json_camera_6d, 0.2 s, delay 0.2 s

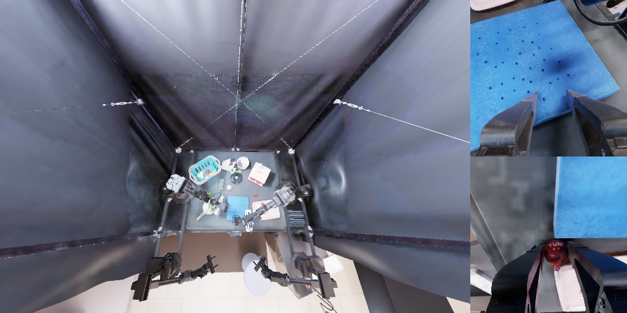R 134 533 1117, 23 42 88, 0 -90 43, 23. L -54 445 1133, 76 51 40, -35 84 -42, 32. Camera 1246, 3 -44 -90
{"right": {"position": [0.134, 0.533, 1.117], "rotation": [-0.974, 0.103, 0.204, -0.005, -0.903, 0.430], "gripper": 0.023}, "left": {"position": [-0.054, 0.445, 1.133], "rotation": [0.552, -0.174, -0.815, -0.349, 0.840, -0.415], "gripper": 0.032}}

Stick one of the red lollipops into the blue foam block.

{"right": {"position": [0.130, 0.524, 1.099], "rotation": [-0.975, 0.101, 0.199, -0.004, -0.901, 0.434], "gripper": 0.007}, "left": {"position": [-0.055, 0.445, 1.137], "rotation": [0.570, -0.169, -0.804, -0.343, 0.841, -0.420], "gripper": 0.031}}
